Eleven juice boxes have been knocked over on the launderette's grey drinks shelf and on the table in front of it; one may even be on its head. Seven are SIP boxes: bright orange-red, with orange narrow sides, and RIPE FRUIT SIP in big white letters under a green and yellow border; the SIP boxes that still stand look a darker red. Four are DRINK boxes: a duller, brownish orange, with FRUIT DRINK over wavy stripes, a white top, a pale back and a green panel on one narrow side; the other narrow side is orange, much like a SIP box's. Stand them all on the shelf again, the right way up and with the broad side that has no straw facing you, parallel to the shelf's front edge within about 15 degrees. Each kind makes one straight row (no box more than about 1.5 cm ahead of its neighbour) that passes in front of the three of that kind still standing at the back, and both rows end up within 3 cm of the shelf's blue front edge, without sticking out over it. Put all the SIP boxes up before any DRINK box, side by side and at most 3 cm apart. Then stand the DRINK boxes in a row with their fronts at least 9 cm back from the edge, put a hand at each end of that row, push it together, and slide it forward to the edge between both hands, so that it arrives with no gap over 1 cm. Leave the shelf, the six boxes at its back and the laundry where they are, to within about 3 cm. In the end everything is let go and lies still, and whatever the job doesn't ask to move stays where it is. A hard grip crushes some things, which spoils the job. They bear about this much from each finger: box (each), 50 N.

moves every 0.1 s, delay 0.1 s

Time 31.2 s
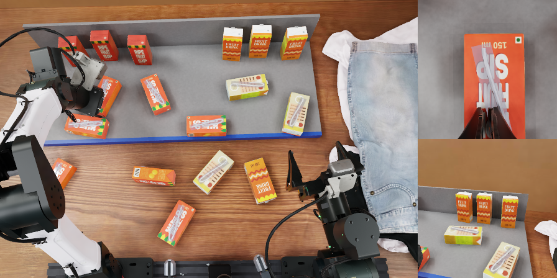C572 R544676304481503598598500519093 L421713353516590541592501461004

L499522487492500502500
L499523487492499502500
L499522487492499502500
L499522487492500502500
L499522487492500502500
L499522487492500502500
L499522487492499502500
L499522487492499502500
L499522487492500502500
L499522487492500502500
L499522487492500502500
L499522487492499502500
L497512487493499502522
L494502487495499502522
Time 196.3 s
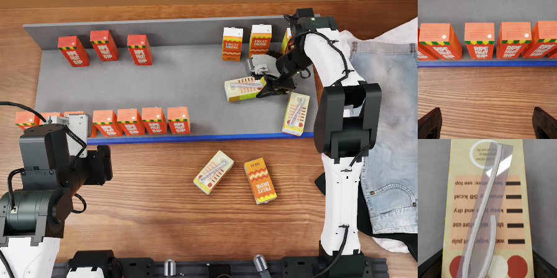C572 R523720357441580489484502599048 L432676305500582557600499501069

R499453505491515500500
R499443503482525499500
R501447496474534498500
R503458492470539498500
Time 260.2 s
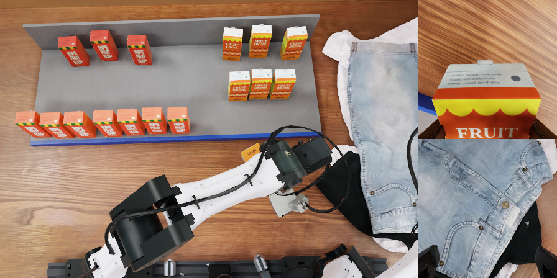C572 R609677275550582528551498414068 L527708301503595532418521446048

L520454528524462469500
L517462526521462468500
L515467526519462467500
L515468526518463466500
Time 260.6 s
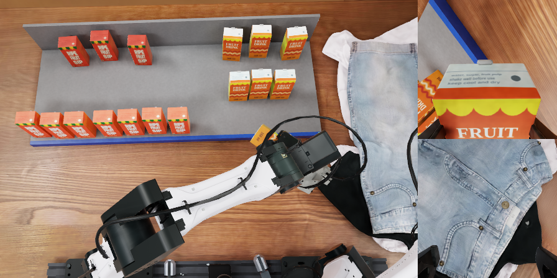C572 R609677275550582528551498414068 L536701313515582555454555430048

L515471526518464464500
L514478525516464463500
L512486524514465463500
L512493524512466463500
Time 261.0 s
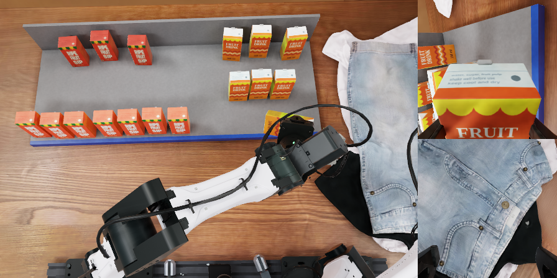C572 R609677275550582528551498414068 L544693324522563574506575434048

L511495523511468462500
L512492524512469460500
L513486525512470458500
L514481526512470456500
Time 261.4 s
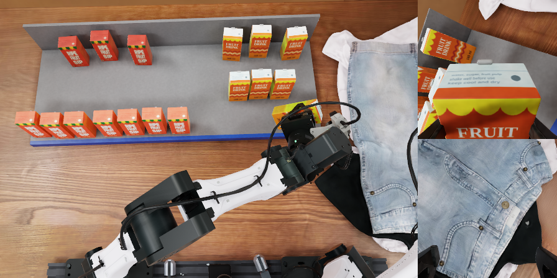C572 R609677275550582528551498414068 L550698335519545587556568453048

L517475527513471453500
L517470527514472450500
L517470528514474451500
L517472529514475452500
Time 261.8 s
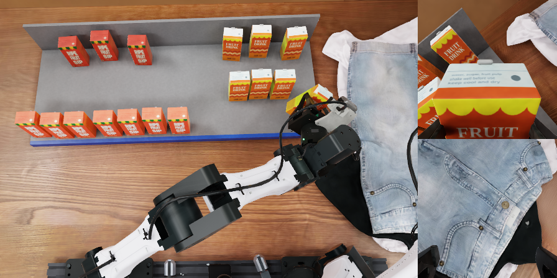C572 R609677275550582528551498414068 L558696344512527595590538478048

L515478532512478457500
L512483533511480462500
L499495524509484472500
L488505513507488481500
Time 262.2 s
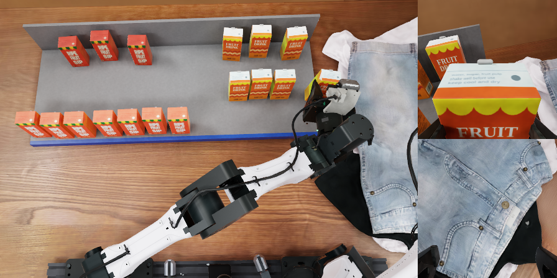C572 R609677275550582528551498414068 L562698354503518598599510495048

L485505504505493488500
L486504498503496493500
L488504496502498496500
L491498495502498496500
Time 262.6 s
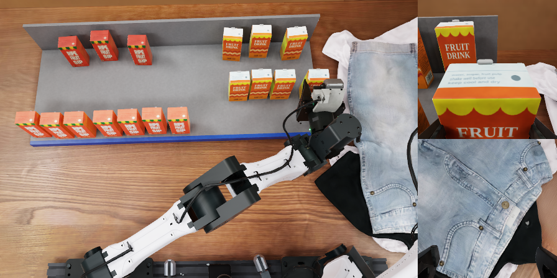C572 R609677275550582528551498414068 L558703356500514599600500500048

L494494496
L495494496
L495494496
L495494496
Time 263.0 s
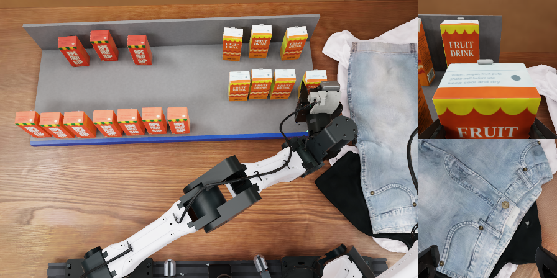C572 R609677275550582528551498414068 L557703356499513599600498501048

L496494496
L496494496
L497494497
L498494498
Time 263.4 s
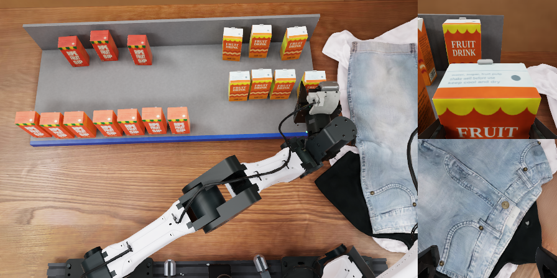C572 R609677275550582528551498414068 L556703356499513599600499501048

L499494498
L500494499
L500494499
L501494499
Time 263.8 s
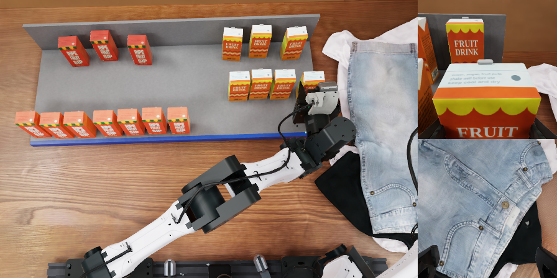C572 R609677275550582528551498414068 L556703356498513599600499502048

L501494499
L502494499
L502494499
L502494500
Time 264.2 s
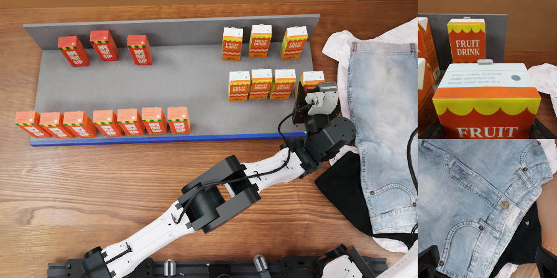C572 R609677275550582528551498414068 L555703355498513599600499502048

L501494500
L501495500
L501495500
L501495500
L501495500
L501495501
L501495501
L501495500
L502495500
L501496500
L501498501
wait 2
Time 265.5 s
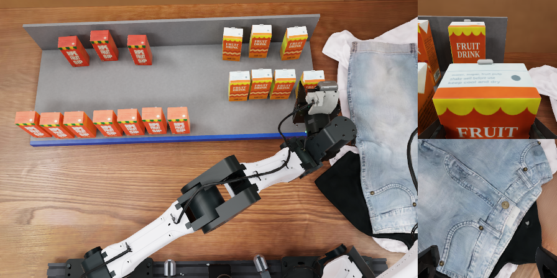C572 R609677275550582528551498414068 L556702355498513599600499502048

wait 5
L501503500
L501506500499500501500
L501506500
L501506500
L501505501500500500514
L501505501500500500509
L501506500
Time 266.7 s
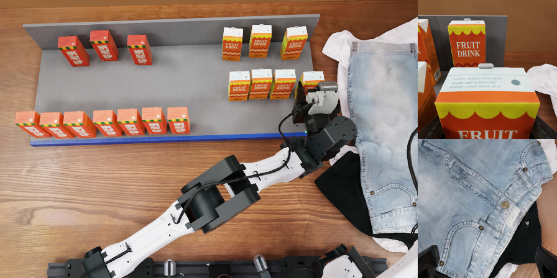C572 R609677275550582528551498414068 L556702356498513599600499502058

L500508500
L500509500
L500509500
L500509500
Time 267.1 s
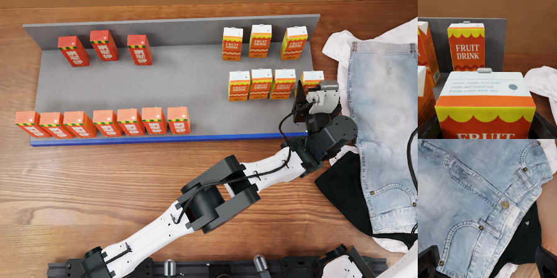C572 R609677275550582528551498414068 L556702356498513599600499502057

L500503495
L501497490500501500500
L499494485500500500500
L497492479
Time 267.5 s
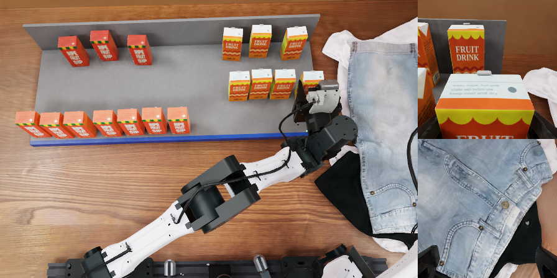C572 R609677275550582528551498414068 L555702355498513599600498502057

L498482467
L499472458500499499500
R494507507499495502494 L500462447499503498500
R487515515499491504494 L498460439498507499500
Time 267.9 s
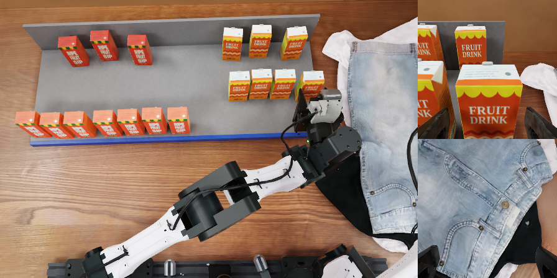C572 R609677275550582528551498414066 L556696344499514599600500501057

R478521532501481504489 L486470445496511498500
R470526545504474504489 L475483455495514498500
R462532555508469505489 L456505475491516498500
R458534559511466506489 L444521488488518498500
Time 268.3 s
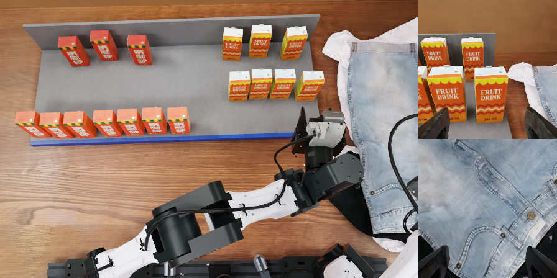C572 R602681292541578547573503432048 L546687328514519597599497486057

R456536559512465506489 L435533504485516497494
R454536557512464506489 L430539515483513496494
R452537556512464507489 L431542520482509494489
R451537555512464507489 L433542521482507493489
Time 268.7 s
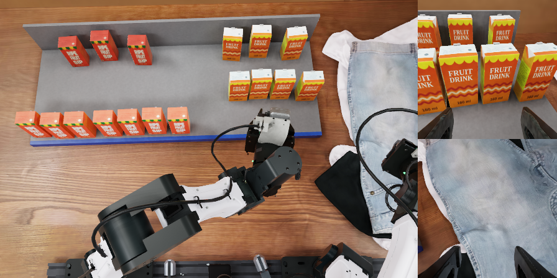C572 R592688315520566572592512463031 L520698336520532592598492481045

R450538554512464507489 L440540526485503493489
R449539552511465506489 L444537530487499493489
R450540551511466505489 L462532530491499496489
R451541550511467504491 L475533528493499499489
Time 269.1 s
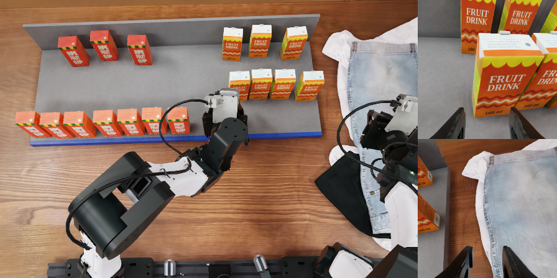C572 R583695335496552585599516494016 L502703348517538591598484488030

R456542547508471504500 L489534524494501501489
R461538548506475503500 L496527525496502501489
R470527543505482501500 L498518521497503500491
R477522534503488500500 L498516516498503501495
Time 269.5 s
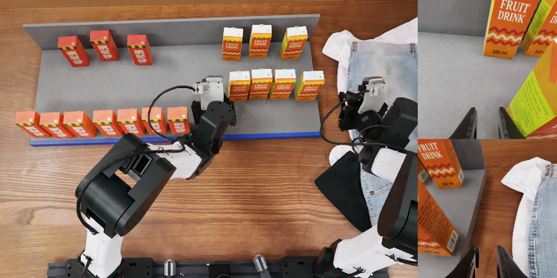C572 R572708352474545586596517520012 L498709357515541590598483491015

R483519523502493500500 L498516510497503501500
R487517518501496500500 L499517507497502502500
R489514511500497500500 L499516504497502502500
R491512508 L499515501497502502500
